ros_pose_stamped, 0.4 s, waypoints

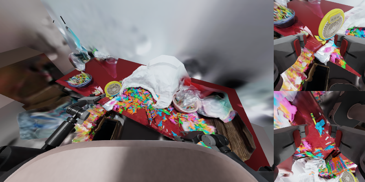R 233 -472 58, 21 15 -97, -41 91 5, 80. L 615 427 267, 75 3 -66, 2 -100 -1, 106. Base. Camera 79 -2 1006, 63 -1 -77, 0 -100 2
right_pose: {position: {x: 0.2328, y: -0.4721, z: 0.0582}, orientation: {x: -0.203, y: 0.970, z: 0.050, w: 0.120}}
right_gripper: {position: 0.0796}
left_pose: {position: {x: 0.6150, y: 0.4267, z: 0.2673}, orientation: {x: -0.910, y: -0.009, z: -0.414, w: 0.010}}
left_gripper: {position: 0.1060}
base: {forward: 0.0000, left: 0.0000, turn_left: 0.000}

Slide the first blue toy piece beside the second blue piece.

right_pose: {position: {x: 0.2923, y: -0.3873, z: 0.0600}, orientation: {x: 0.024, y: 0.996, z: 0.017, w: 0.084}}
right_gripper: {position: 0.0806}
left_pose: {position: {x: 0.6143, y: 0.4277, z: 0.2665}, orientation: {x: -0.910, y: -0.010, z: -0.413, w: 0.010}}
